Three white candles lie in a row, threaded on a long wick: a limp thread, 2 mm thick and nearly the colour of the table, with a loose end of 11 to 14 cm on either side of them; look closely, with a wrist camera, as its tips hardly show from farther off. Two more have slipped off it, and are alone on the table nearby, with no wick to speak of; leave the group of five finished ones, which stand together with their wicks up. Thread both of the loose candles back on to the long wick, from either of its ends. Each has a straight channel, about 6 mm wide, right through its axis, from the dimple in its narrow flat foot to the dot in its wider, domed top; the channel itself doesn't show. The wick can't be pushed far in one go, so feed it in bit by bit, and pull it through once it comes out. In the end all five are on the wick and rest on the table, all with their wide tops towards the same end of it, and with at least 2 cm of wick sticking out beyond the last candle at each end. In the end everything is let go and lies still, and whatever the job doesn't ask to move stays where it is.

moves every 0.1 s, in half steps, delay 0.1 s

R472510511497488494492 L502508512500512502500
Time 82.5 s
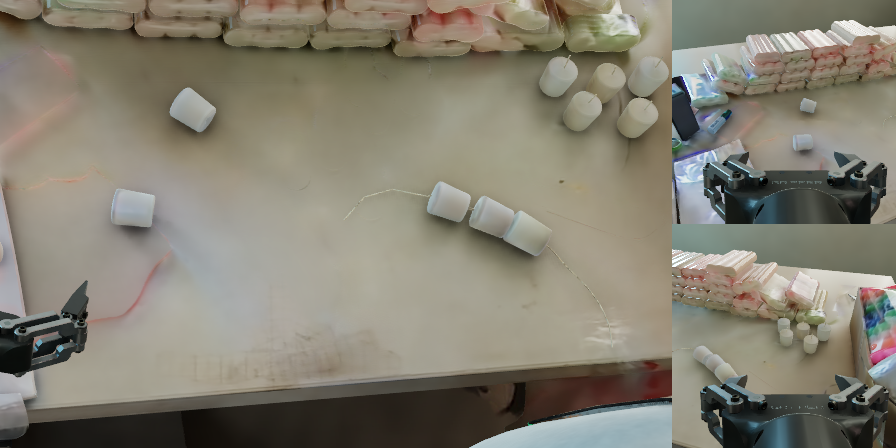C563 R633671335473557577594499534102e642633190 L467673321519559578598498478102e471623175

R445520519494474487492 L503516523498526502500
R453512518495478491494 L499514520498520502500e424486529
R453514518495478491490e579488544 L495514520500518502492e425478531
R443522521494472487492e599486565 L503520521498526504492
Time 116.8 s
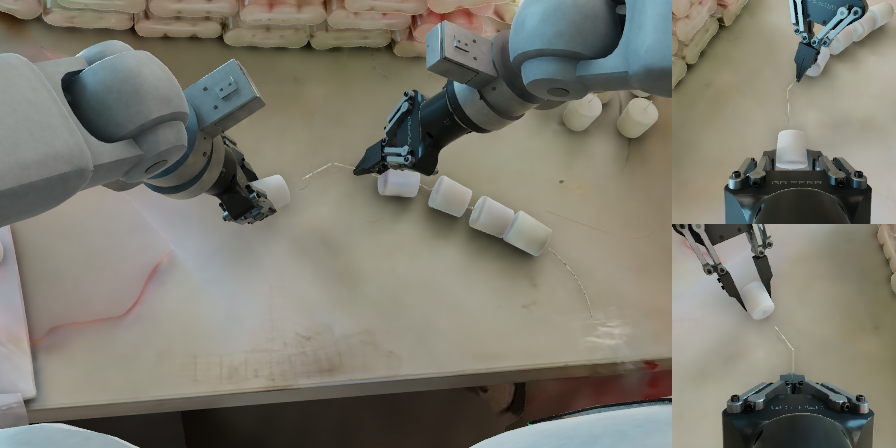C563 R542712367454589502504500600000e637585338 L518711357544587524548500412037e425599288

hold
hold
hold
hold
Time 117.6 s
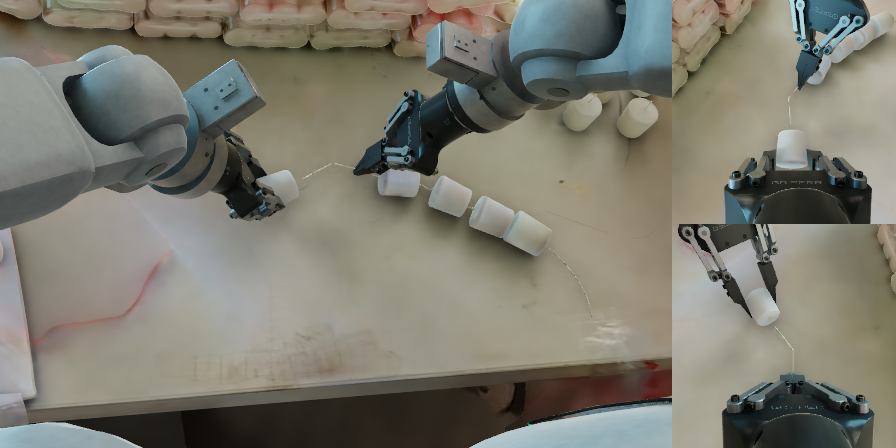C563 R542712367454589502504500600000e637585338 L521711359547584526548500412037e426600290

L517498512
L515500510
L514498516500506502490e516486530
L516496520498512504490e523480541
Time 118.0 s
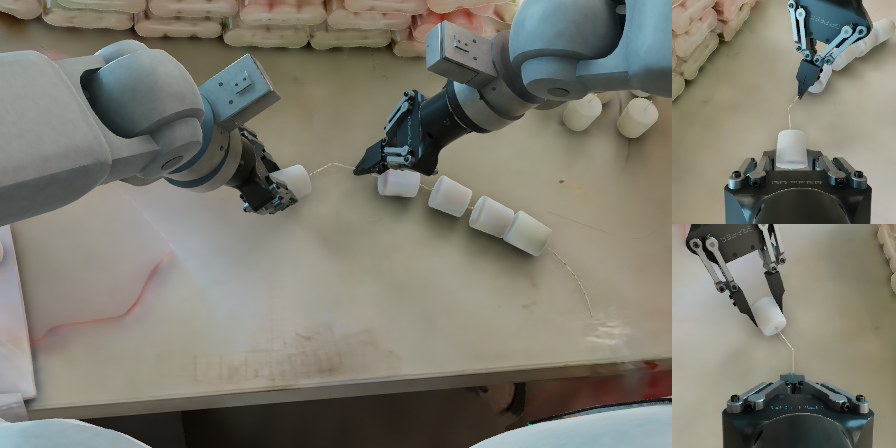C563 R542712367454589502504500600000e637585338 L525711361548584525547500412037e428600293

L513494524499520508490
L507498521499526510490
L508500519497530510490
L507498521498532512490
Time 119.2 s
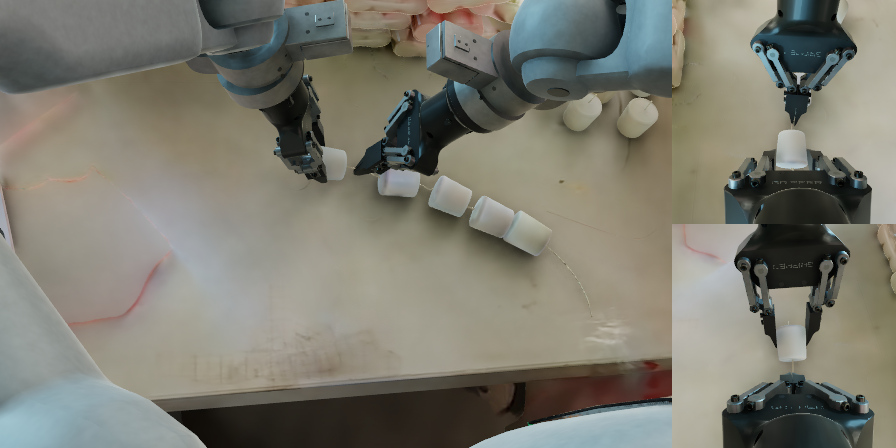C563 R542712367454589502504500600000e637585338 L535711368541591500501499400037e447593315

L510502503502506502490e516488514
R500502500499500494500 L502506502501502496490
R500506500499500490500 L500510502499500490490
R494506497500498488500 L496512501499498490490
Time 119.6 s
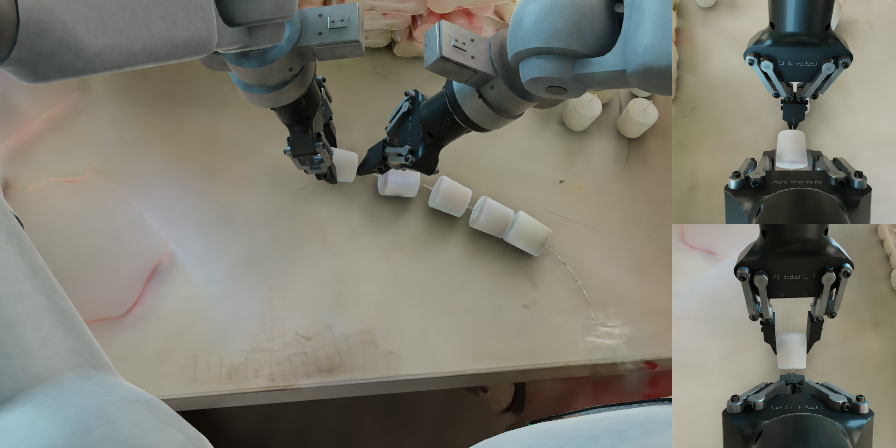C563 R542712367458591502504500600000e635584338 L537712368544590499498500400037e449593317

R498508500500500488500 L496512501500498488490
R498506500499500492500 L498506502499500492490
L496504501
hold
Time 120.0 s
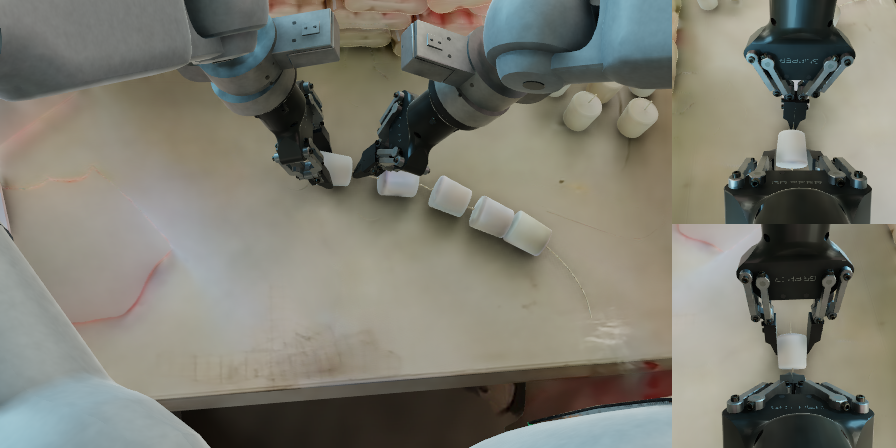C563 R542713367463593501504500600000e632584339 L536713368548588499499499400037e448595315

hold
hold
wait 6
R500500500500500500540 L500500500500500500514
R500500500500500500540 L500500500500500500511
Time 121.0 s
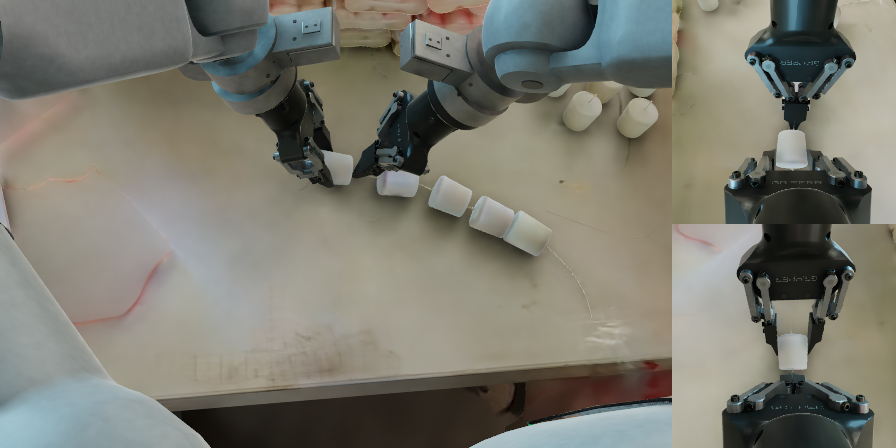C563 R542714367463593501504500600004e631584339 L537713368548588499499500400037e448595315

R500498500500500500540 L498502500500500500508
R498498500500500500521
R498498502502500500509
hold
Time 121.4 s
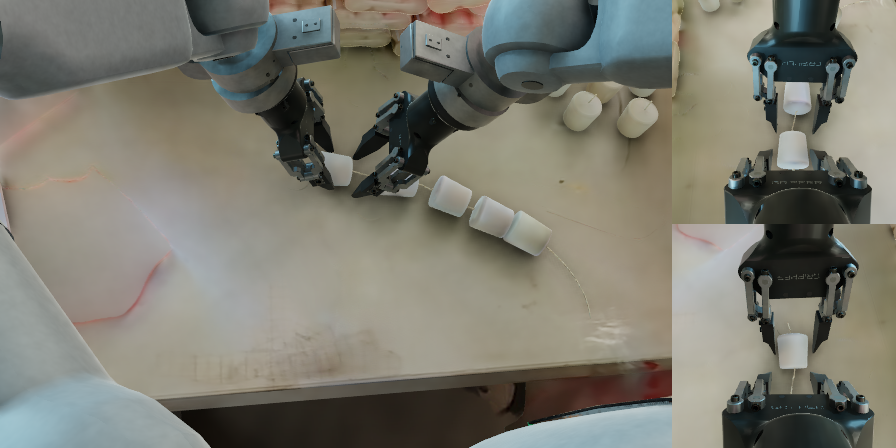C563 R542714367463593501504500600047e631584339 L537713368548587499499500400046e448595315

hold
hold
hold
R486500502 L484500500
R473500505 L472500500
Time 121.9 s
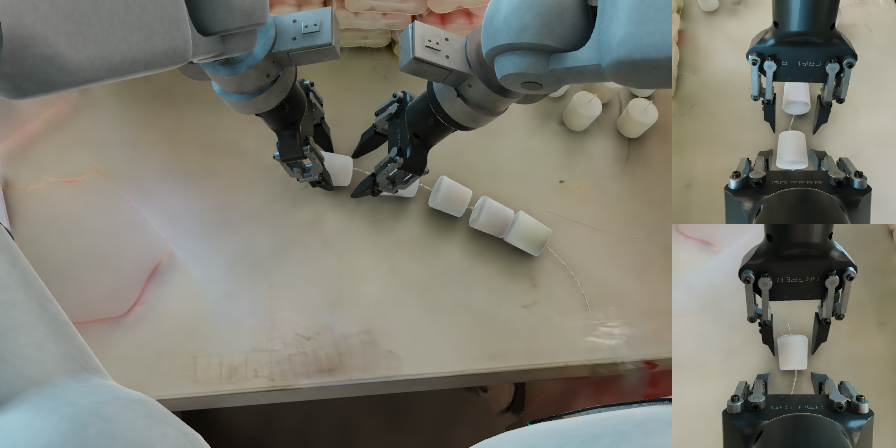C563 R541713367463593502504500600048e631584339 L536713368549587499499500400046e448595315

R463500503 L462502501
R467500504498500498500 L467500504
R477500503 L475498503
R490500503500500500480 L490496503500498500460
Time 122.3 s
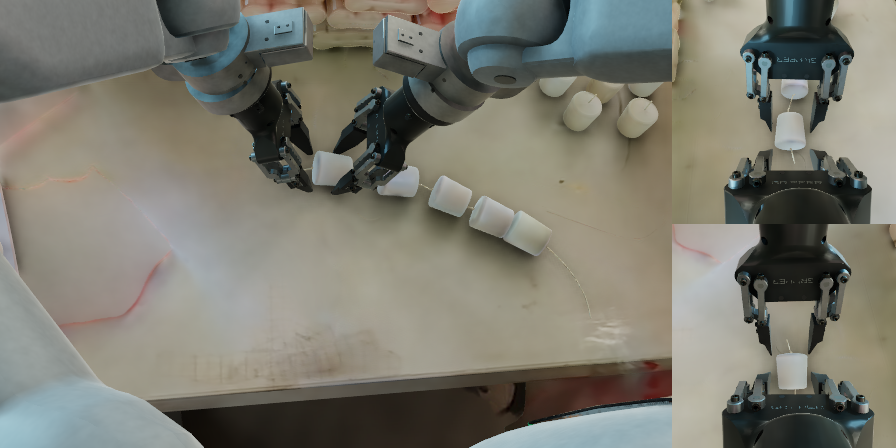C563 R535713368464593501503500600048e626585340 L530714368548587499499499400046e445594313

R500502502500502500480 L498496504500498500460
R502502500500502500485 L500498502500500500464
R502502500500500500493 L500498502500500500483
R502502498500500500493
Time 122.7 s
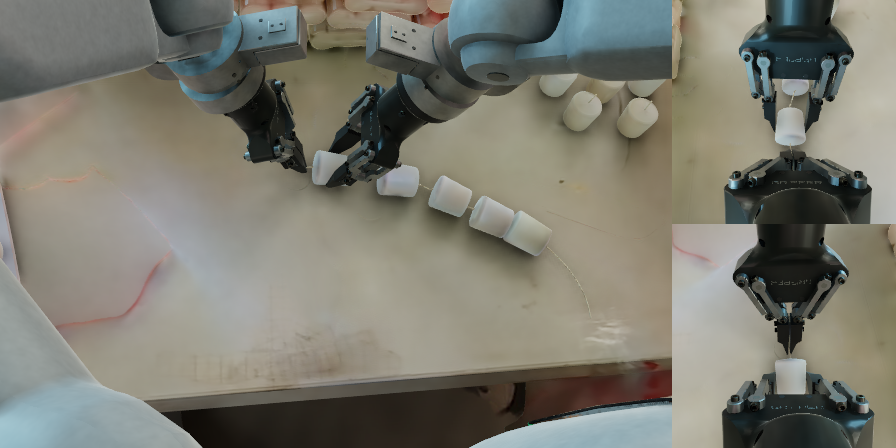C563 R535713368464593502504500600036e625585340 L529714368548588499499499400001e445594313

R500502498500500500493
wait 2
R506502499 L494498499
R512502498 L488496498
R516502498 L484498498
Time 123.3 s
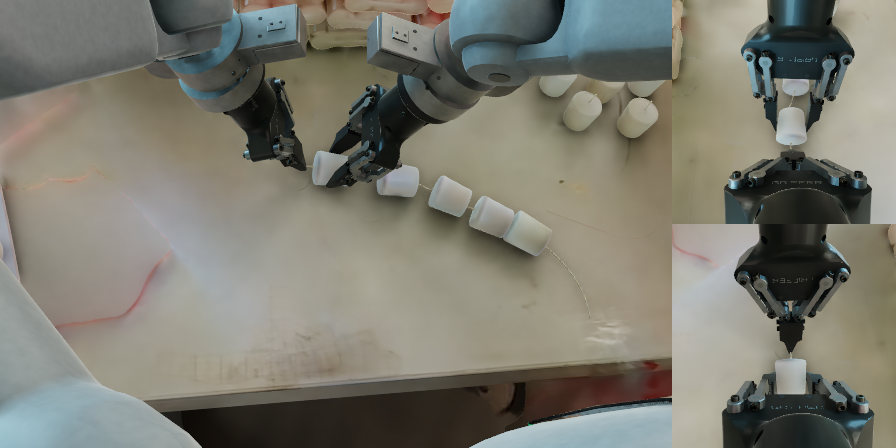C563 R535713368463593502504500600036e626585340 L528713368548587499499499400000e444594313

R516502498 L486498498
R516502498 L486498498
R516502498 L486498498e487506488
R514502498 L486500498e489508489
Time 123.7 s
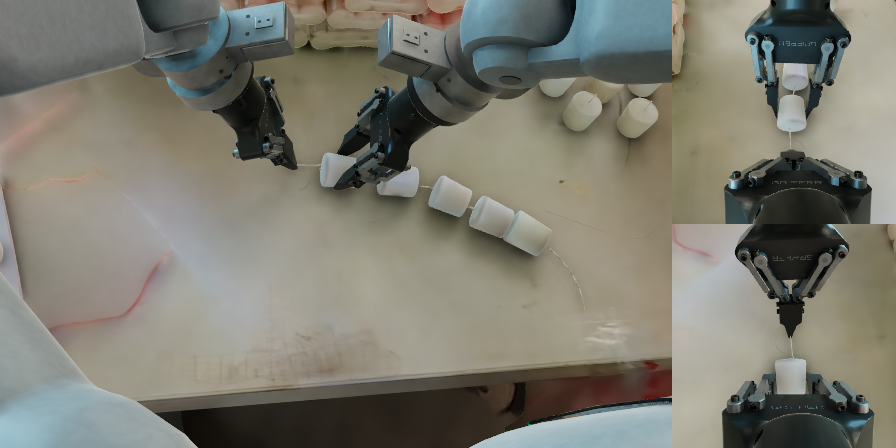C563 R537713367463593502504500600036e628584340 L526713368548588499499499400000e443593312

R514502498 L490502499
R510502499 L496502499
R506502501
R504502501
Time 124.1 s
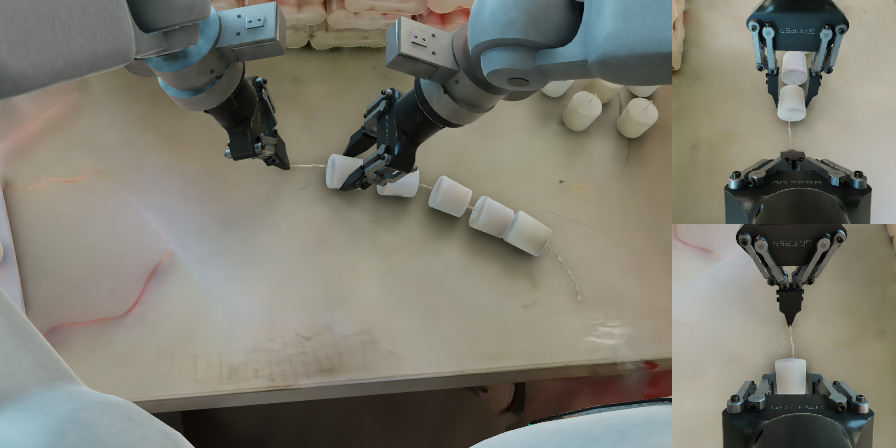C563 R538713367463593502504500600036e629584340 L525713367548588499499499400000e442594310

R504502501
R504502501
R506502501
R504502501
R504502501
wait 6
R502502500500500500516 L500500500500500500530
R502502500500500500516 L500500500500500500530
R498498500500500500513 L500500500500500500524
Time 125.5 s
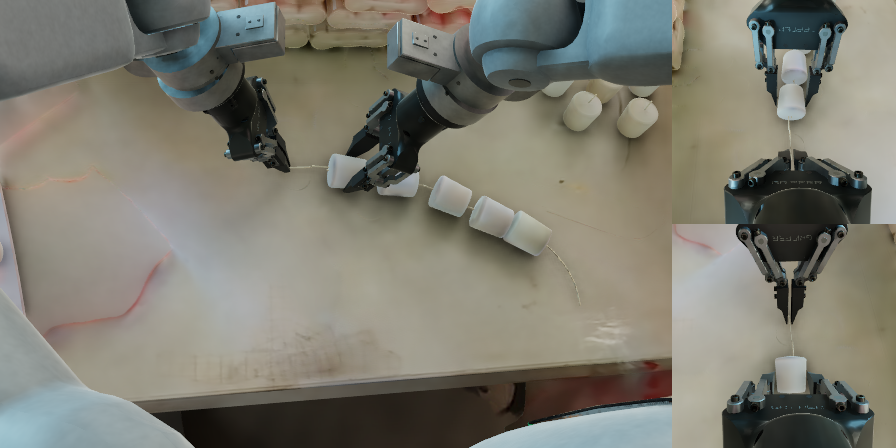C563 R540714367465594502504500600048e629584340 L524713367548588499499499400023e442594310

R492492501 L500500500500500500507
R492494501
R494496499
R494498499
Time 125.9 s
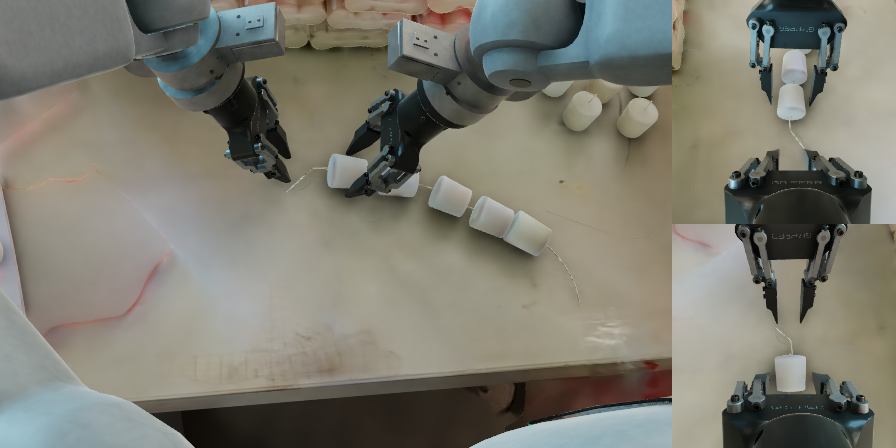C563 R540714367465594502504499600051e629584340 L524713367548588499499499400029e442594310

R496498499
R508472499 L470474500
R520446499 L441448503
R534428502 L424424508
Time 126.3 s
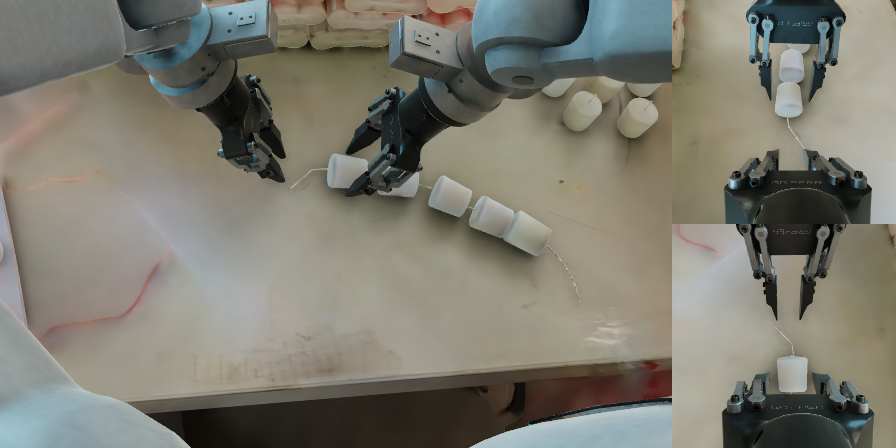C563 R541708367464593502503499600051e632580339 L518708368548588499499499400029e438592307

R538426499 L429418503
R533444498 L458450501e470484466
R523464497 L488484500e488504486
R517480494e501464494 L507502493
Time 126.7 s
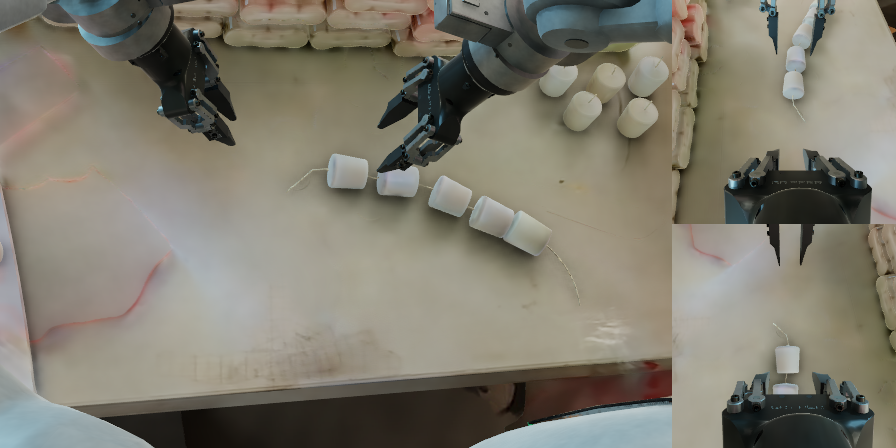C563 R546698367464593502503499600051e638572337 L509698369548588499499500400029e432586301

R516484498e495464495
R514486502
R510490499
R508492497
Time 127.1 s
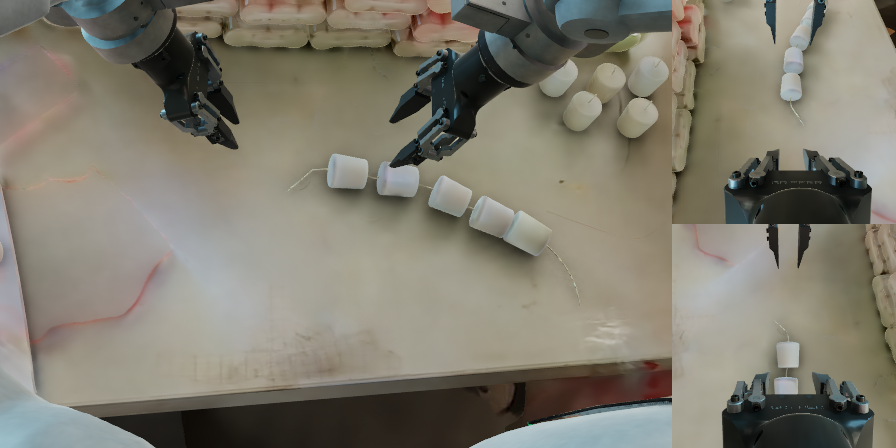C563 R548694367464593502503499600051e638566335 L509698368548587499499499400029e432587301

R510492499e492476497
R510490499e490472497
R510492499
R506496499
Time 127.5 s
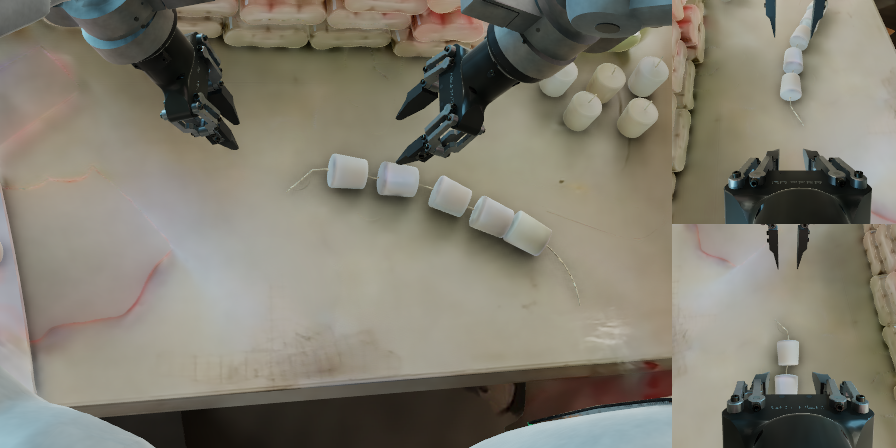C563 R550692367464593502503499600051e637563335 L509698368548588499499499400029e432587301

R504500499
R504500499
hold
hold
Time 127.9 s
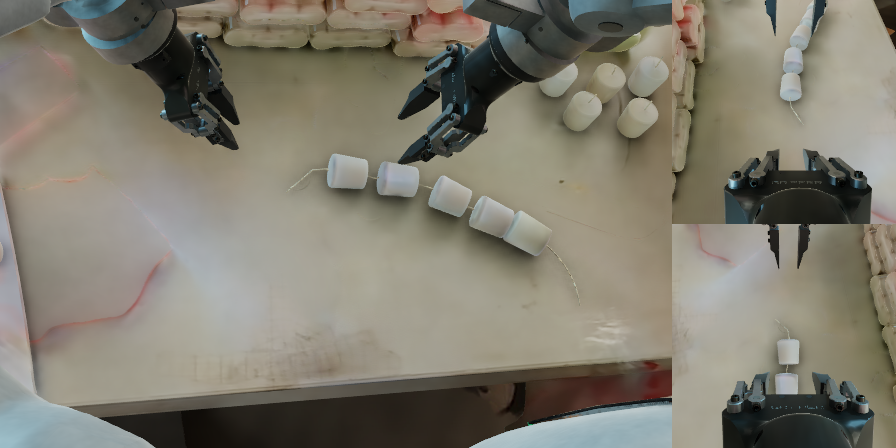C563 R550692367464593502503499600051e638562335 L509698368548588499499499400029e432587301

hold
hold
hold
hold
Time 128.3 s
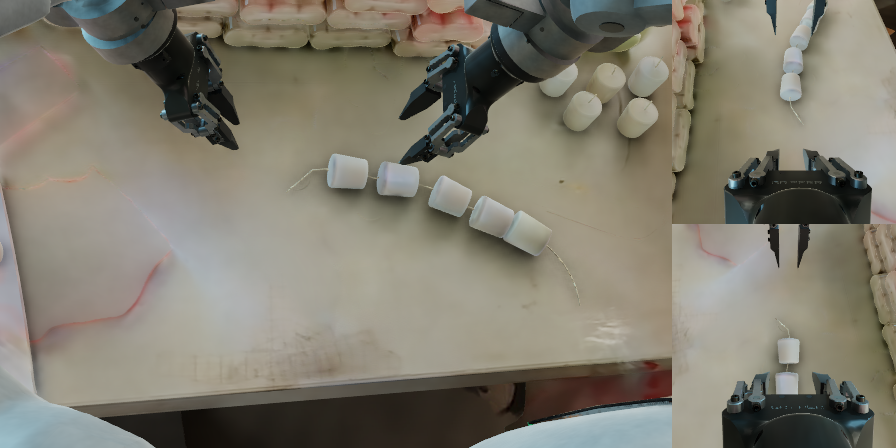C563 R550692367464593502503499600051e638562335 L509698368548588499499499400029e432587301

hold
hold
hold
hold
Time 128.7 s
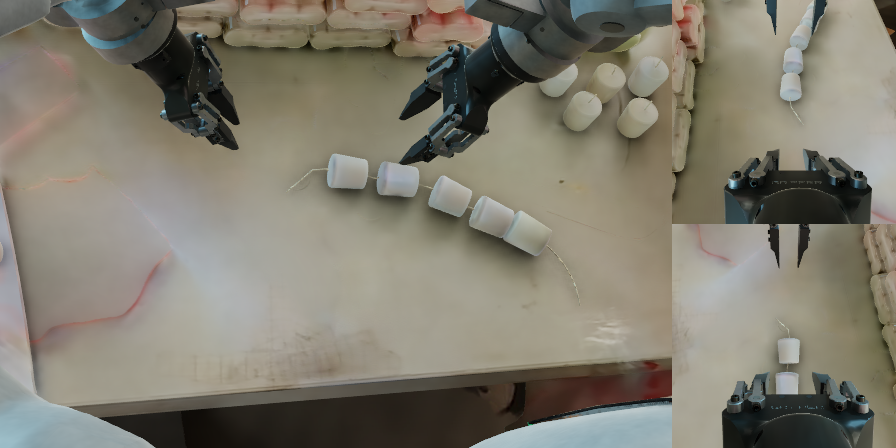C563 R550692367464593502503499600051e638562335 L509698368548588499499499400029e432587301

done
